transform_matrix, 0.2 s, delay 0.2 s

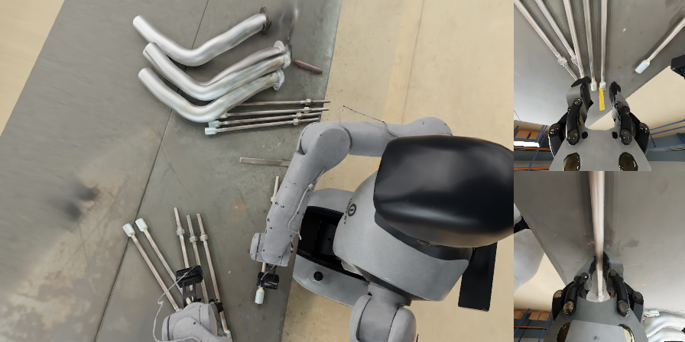R 297 159 19, 0 0 -100, 98 18 0, 12. L 410 375 158, 0 0 -100, -82 -58 0, 32. Camera 341 166 1086, 7 -23 -97, -94 -33 1
right matrix: -0.175 0.985 -0.002 0.297 0.985 0.175 0.001 0.159 0.002 -0.001 -1.000 0.019; gripper: 0.012
left matrix: 0.576 -0.818 0.000 0.410 -0.818 -0.576 0.001 0.375 -0.001 -0.001 -1.000 0.158; gripper: 0.032

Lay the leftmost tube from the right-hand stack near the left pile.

right matrix: -0.172 0.985 -0.002 0.298 0.985 0.172 0.004 0.160 0.005 -0.001 -1.000 0.020; gripper: 0.050
left matrix: 0.575 -0.818 0.001 0.410 -0.818 -0.575 0.000 0.374 0.001 -0.001 -1.000 0.158
